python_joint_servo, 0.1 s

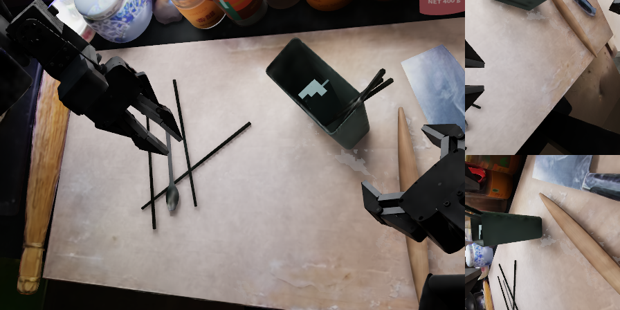R joints 39 -15 1 -148 -162 -47 -47, 281 -156 174, 54 54 -64, -71 70 -1, 81. L joints -36 53 -58 -101 2 -6 -84, 314 150 174, -41 -43 -81, -74 68 1, 20. Camera 144 -195 735, 23 39 -89, 9 -92 -37
right.servo_j([0.678, -0.265, 0.012, -2.577, -2.835, -0.815, -0.816])
right.gripper.move(0.081)
left.servo_j([-0.636, 0.917, -1.007, -1.767, 0.042, -0.098, -1.462])
left.gripper.move(0.020)

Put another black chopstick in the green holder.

right.gripper.move(0.082)
left.servo_j([-0.642, 0.955, -1.039, -1.762, -0.070, -0.226, -1.477])
